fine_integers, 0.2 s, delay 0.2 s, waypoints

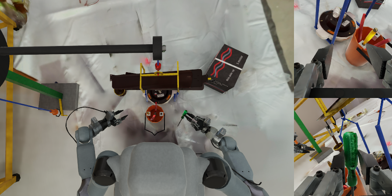R 264 -172 320, 61 79 -7, 71 -58 -40, 21. L 279 231 267, 49 -71 -51, -67 -68 30, 49. Camera 127 -7 1591, 19 7 -98, 1 -100 -6
26423,-17220,31962,-17706,-4602,-13502,2117,27865,23092,26655,21927,-6973,10383,4932

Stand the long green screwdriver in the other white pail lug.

27362,-11739,34609,-16370,-6957,-13663,0,27877,23041,26651,21939,-7001,10375,5014
